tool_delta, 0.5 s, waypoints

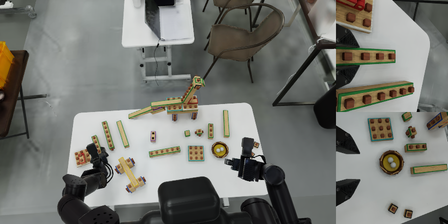R 315 1233 326, -2 94 34, 98 8 -17, 47. L -443 1440 458, -29 71 64, 91 0 42, 31. Camera 1464, -1 89 45, 100 1 0

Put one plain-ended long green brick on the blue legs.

R500500500500500500501 L547507431500499499469
